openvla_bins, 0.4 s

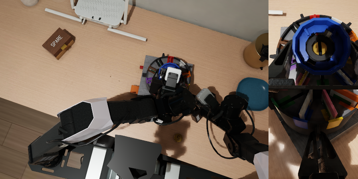R 190 25 848, -62 -48 62, 70 -70 16, 6. L 121 -49 815, 22 -68 70, 97 25 -6, 79. Camera 929, 0 -22 -98

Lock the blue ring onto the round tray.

128 128 128 128 128 128 0 128 130 130 115 125 129 103
